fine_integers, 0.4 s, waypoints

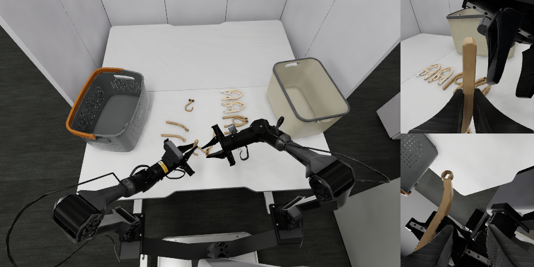R 225 -4 222, -4 84 -55, -75 -39 -53, 33. L 243 49 225, 60 -78 -19, -80 -58 -15, 10. Camera -117 46 993, 48 -3 -88, -6 -100 0
22502,-420,22167,-20125,8829,5366,3288,24307,4876,22513,18157,-10716,16203,951

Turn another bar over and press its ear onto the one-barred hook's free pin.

22500,-428,22154,-20136,8820,5359,3352,21535,4180,23646,16465,-11340,16763,0
